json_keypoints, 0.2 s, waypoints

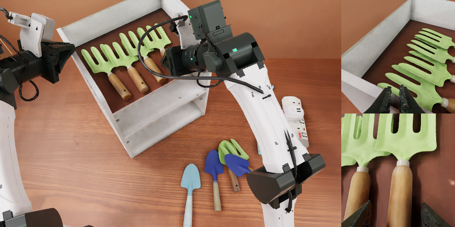R 446 42 345, 47 57 -67, 54 -79 -29, 46. L 420 284 414, 80 -46 -39, -51 -86 -1, 7. Camera 4 7 861, 48 5 -87, 4 -100 -3
{"right": {"points": [389.7, -26.7, 425.7, 428.6, 67.8, 354.7, 464.2, 15.4, 335.3]}, "left": {"points": [324.8, 339.1, 460.2, 413.6, 271.9, 413.7, 427.2, 295.1, 413.9]}}

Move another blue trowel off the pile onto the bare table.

{"right": {"points": [368.0, -44.0, 459.2, 411.9, 52.4, 393.7, 447.9, -0.4, 374.1]}, "left": {"points": [327.7, 340.4, 456.1, 415.8, 273.3, 408.1, 428.9, 295.7, 407.9]}}
